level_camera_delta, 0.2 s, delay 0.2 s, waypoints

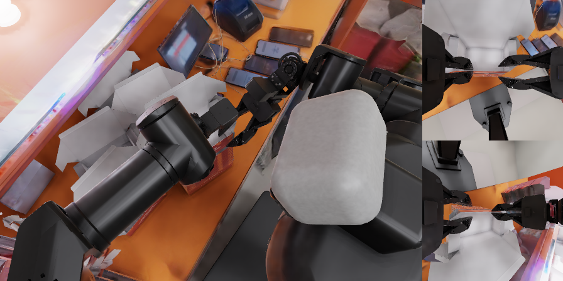R 39 791 352, -61 71 -36, -58 -10 81, 31. L -44 791 295, 9 98 19, 58 11 -81, 2. Camera 1032, 0 92 40, 100 0 0

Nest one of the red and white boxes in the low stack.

R498498500500500501469 L502500501500501500498
